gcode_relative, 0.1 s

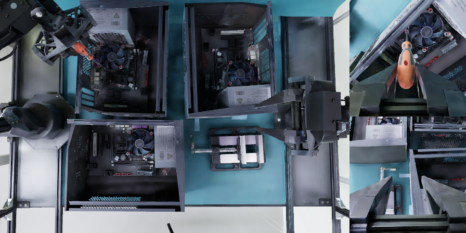R -1 -186 357, 0 71 -70, 100 0 0, 42. L 193 259 250, -1 0 -100, 68 -73 -1, 22. Camera -19 14 830, 5 -2 -100, -1 -100 2

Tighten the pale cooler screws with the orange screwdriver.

T1 G91 G1 X0.0 Y0.0 Z0.0 A0.0 B0.0 C0.0 S42.2
T2 G91 G1 X0.0 Y0.0 Z0.0 A0.0 B0.0 C0.0 S0.0
